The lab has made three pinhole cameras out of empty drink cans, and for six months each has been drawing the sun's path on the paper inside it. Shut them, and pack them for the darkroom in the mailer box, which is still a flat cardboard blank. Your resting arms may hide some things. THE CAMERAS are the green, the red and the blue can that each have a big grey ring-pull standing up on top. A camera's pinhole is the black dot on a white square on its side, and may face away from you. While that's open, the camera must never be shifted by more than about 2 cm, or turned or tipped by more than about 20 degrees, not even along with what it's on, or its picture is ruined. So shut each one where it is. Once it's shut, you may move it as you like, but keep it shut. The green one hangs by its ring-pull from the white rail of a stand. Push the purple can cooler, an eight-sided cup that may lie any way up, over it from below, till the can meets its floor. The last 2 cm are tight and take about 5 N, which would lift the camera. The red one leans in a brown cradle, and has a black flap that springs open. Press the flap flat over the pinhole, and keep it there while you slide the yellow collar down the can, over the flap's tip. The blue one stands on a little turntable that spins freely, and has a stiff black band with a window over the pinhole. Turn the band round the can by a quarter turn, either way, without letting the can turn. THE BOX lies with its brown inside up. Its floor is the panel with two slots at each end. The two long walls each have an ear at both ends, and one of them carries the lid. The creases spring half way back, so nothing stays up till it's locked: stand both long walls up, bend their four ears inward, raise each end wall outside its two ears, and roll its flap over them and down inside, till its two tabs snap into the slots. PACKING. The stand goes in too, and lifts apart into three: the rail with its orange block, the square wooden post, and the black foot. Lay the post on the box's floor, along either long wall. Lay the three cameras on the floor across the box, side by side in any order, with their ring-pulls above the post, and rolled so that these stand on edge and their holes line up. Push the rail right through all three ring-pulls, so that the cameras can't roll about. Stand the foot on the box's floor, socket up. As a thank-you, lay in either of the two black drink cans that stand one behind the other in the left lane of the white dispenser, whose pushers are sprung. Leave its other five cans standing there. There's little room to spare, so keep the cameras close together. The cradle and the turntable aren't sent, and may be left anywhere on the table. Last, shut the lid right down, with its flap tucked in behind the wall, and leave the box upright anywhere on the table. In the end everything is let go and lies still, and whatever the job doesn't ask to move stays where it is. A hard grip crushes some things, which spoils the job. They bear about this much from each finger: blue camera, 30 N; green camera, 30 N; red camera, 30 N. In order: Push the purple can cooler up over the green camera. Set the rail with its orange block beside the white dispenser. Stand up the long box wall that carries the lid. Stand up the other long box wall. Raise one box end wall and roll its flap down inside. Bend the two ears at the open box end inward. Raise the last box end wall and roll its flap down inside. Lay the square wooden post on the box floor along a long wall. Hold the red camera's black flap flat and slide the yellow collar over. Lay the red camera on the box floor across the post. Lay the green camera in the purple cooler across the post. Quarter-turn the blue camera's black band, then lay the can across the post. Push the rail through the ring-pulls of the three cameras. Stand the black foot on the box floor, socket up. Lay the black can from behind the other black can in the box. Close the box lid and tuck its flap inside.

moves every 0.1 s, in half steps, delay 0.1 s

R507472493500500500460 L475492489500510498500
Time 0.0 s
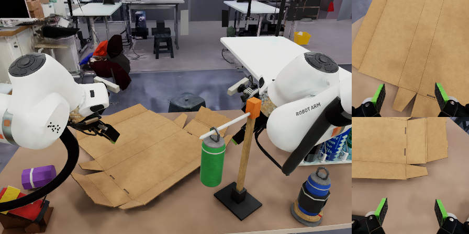C531 R553615409476584548572482567083e614506287 L445613404515584552587514452085e404508273

R514444485500500500460 L452486481501520494500
R518424478500500500460 L437482471499524490500
R512452481498500500460 L464488478499516492500
R512462485498500500460 L468488483501516494500
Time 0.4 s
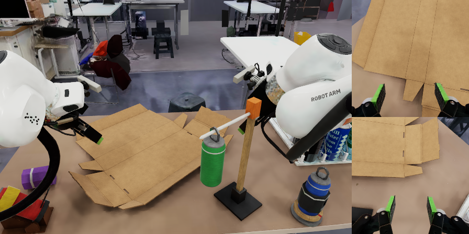C531 R556604406477584549572482566050e618508279 L435610400525583549581510442085e394510268

R513450487500498500460 L458488482501520494500
R516428480500498500461 L440484474499524490500
R512452481498500500471 L462484480501518494500
R510458485498500500482 L468492483501516494500
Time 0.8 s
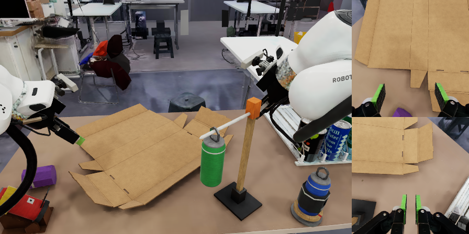C531 R559592403477584548572482567008e623510270 L425607396536581546572507431085e383513261

R511448487500500500492 L460498482500520496500
R518428480 L438494476499524492500
R514452483 L460490482501516494500
R511460487 L461500484501514494500
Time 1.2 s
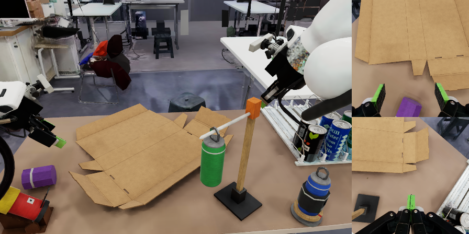C531 R561581400476584548572482567000e627514261 L415607392545580540561505421085e375519255

R512450483 L452508481501518494500
R517430474 L432508473499522492500
R512458481 L461500484500514496500
R506472483 L467508487500514496500
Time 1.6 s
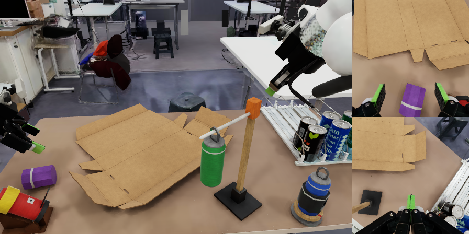C531 R564570396476584548572482567000e630517256 L405608388553578534551503414085e370522253

R502466476 L456520481500518496500
R502446462 L430524475499520492500
R501464470 L457510486500514496500
R495478471496502504500 L467512489500514496500
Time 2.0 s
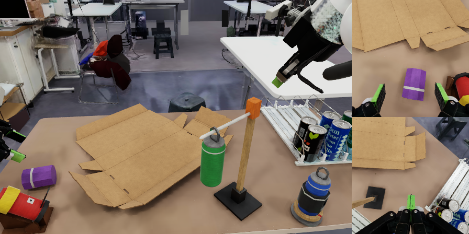C531 R564562390476584548572482567000e632520251 L395612384559576528541501409085e366524253

R490476463493506505500 L455522483500518496500
R487460446495506506500 L432528475499522492500
R494474461 L457514486501514494500
R488488461496504504500 L500524502500506498500
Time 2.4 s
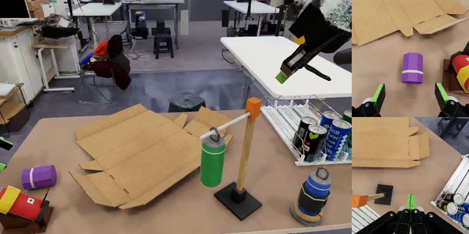C531 R562556382475585547575486565000e633523247 L385616380565573521531500405085e362526256

R479488450493508505500 L523542506500504500500
R473476431493508507500 L523556506
R477478429495508506500 L509530507
R476488437493506505500 L502506504
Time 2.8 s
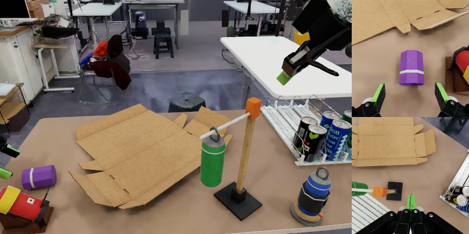C531 R558553370474586545579492561000e635528242 L389624381565573520529500404085e360526259

R470488437493506505500 L496498500
R480490456496504504500
R476496457498504504500
R464502454495506506500
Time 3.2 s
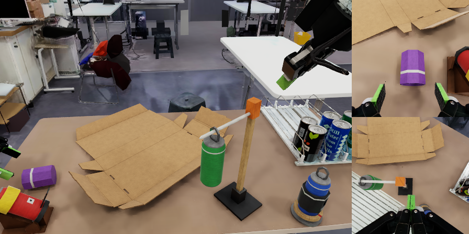C531 R551552359473586542582498558000e636532239 L389624381565573520529500404085e360526260

R457502445495506506500
R452508455
R443518468
R440522474
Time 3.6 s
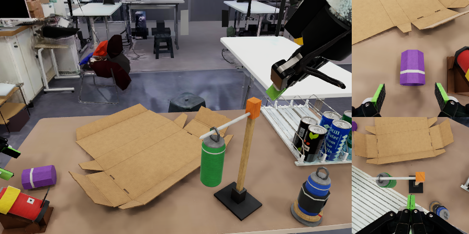C531 R541554350472587542583500556000e636533237 L389624381565573520529500404085e360526260

R463514486
R473510491
R469512493
R463516490
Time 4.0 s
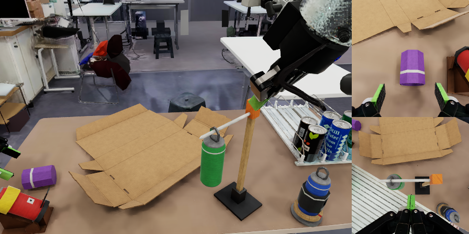C531 R535557348472587542583500556000e635532238 L389624381565573520529500404085e360526260

R473510493
R481506494
R482506496
R482506496
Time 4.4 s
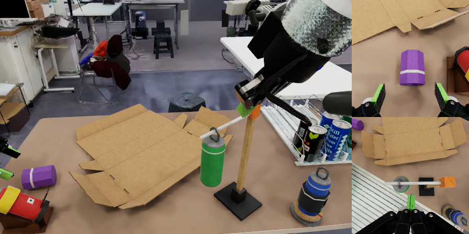C531 R530559347472587542583500556000e633530239 L389624381565573520529500404085e360526260

R484504496
R484504496
R484504496
R488504497
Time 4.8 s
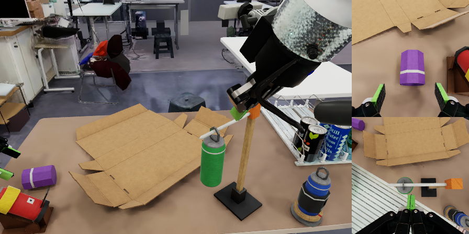C531 R528560346472587542583500556000e633530239 L389624381565573520529500404085e360526260

R494500499
hold
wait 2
L516518502500504500500
L526534501
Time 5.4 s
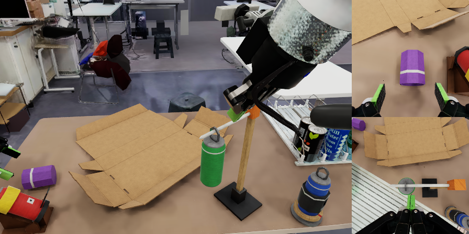C531 R527560346472587542583500556000e632529240 L390625381565573519528500404085e359526261

L530542505500504500500
L519530506
L514522505
L511518507
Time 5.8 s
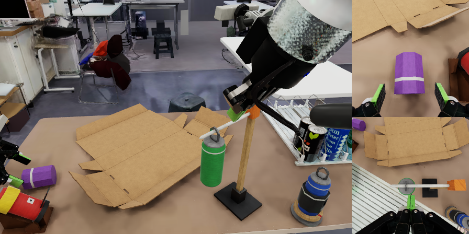C531 R527560346472587542583500556000e632529240 L395632381566573518526500403085e358527265

L511518507
L507514507
L508514505
L508514505
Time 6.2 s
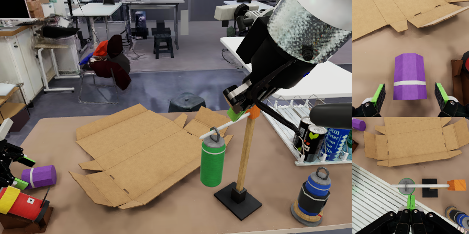C531 R527560346472587542583500556000e632529240 L397634382566573517526500403085e357527267

L510514505
L508510505
L504506504
hold
